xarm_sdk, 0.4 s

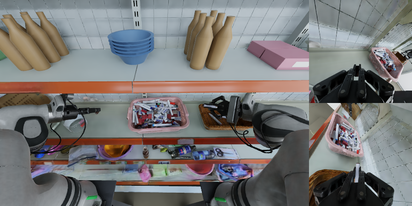R 431 -301 136, 59 68 -43, 67 -13 73, 14. L 414 353 113, 59 -60 -54, -38 -80 47, 15. Camera -28 0 622, 70 1 -71, 1 -100 -1
right.set_servo_cartesian([431.4, -301.2, 135.5, 120.7, -32.3, 121.5])
right.set_gripper_position(137)
left.set_servo_cartesian([414.0, 352.7, 112.5, 139.4, -44.3, 5.3])
left.set_gripper_position(139)

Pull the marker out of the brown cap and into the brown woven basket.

right.set_servo_cartesian([409.9, -423.7, 126.9, 134.8, -35.5, 94.3])
right.set_gripper_position(2)
left.set_servo_cartesian([381.7, 465.8, 115.4, 169.2, -44.9, -15.0])
left.set_gripper_position(2)
